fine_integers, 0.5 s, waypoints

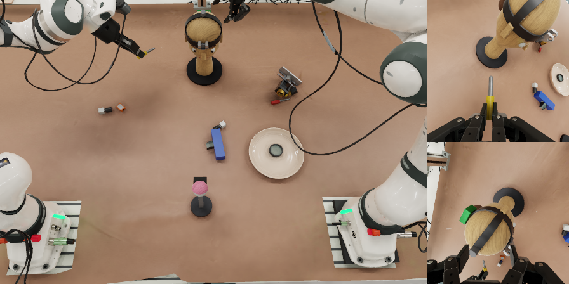R 597 -64 331, 10 42 -90, -83 -47 -31, 67. L 531 215 213, 0 -57 -82, -65 -62 44, 13. Camera -202 -9 1072, 42 -2 -91, -3 -100 1
59674,-6380,33053,-23765,13044,1657,6732,53092,21526,21308,23986,-8809,2702,1255

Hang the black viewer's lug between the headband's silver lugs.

56838,-12120,28580,-27622,4429,-2556,6624,53085,21513,21328,23978,-8805,2703,22
